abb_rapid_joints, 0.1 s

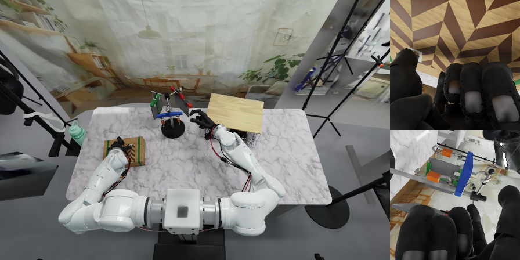R joints -61 -55 47 -91 27 0 5, 528 -9 318, 1 93 36, -93 -12 34, 40, tips -6 -120 195, 15 -159 195, 11 -119 113, 15 -111 103, 21 -115 96. L joints 94 -34 -71 -96 9 40 2, 467 416 83, 40 -42 -81, 53 83 -17, 48, tips -39 127 203, -30 177 203, -11 118 119, -7 115 105, 2 117 92. Camera -141 -50 1289, 52 2 -85, 2 -100 -1
T_ROB_R: MoveAbsJ [-61.0,-54.7,47.4,-90.6,27.2,-0.2,4.8], vmax, fine, tool0;
T_ROB_R: g_MoveTo 40.2;
T_ROB_R: Set_thumb [-5.8,-119.6,195.0];
T_ROB_R: Set_index [14.6,-158.8,195.0];
T_ROB_R: Set_middle [10.5,-119.1,113.4];
T_ROB_R: Set_ring [14.7,-111.2,103.0];
T_ROB_R: Set_little [20.8,-114.9,96.1];
T_ROB_L: MoveAbsJ [94.4,-34.4,-71.4,-96.1,8.8,39.8,2.1], vmax, fine, tool0;
T_ROB_L: g_MoveTo 47.6;
T_ROB_L: Set_thumb [-39.3,127.5,203.1];
T_ROB_L: Set_index [-30.4,177.2,203.4];
T_ROB_L: Set_middle [-11.2,118.1,119.0];
T_ROB_L: Set_ring [-7.2,114.5,105.3];
T_ROB_L: Set_little [1.9,117.3,92.1];

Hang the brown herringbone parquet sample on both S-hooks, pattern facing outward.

T_ROB_R: g_MoveTo 40.0;
T_ROB_R: Set_thumb [-5.9,-119.2,195.1];
T_ROB_R: Set_index [14.4,-159.2,195.3];
T_ROB_R: Set_middle [10.6,-119.1,113.5];
T_ROB_R: Set_ring [14.7,-111.2,102.9];
T_ROB_L: MoveAbsJ [101.4,-32.8,-74.9,-100.5,6.9,40.5,4.8], vmax, fine, tool0;
T_ROB_L: g_MoveTo 49.6;
T_ROB_L: Set_thumb [-39.2,127.5,203.0];
T_ROB_L: Set_index [-30.1,176.7,203.3];
T_ROB_L: Set_middle [-11.2,118.1,118.9];
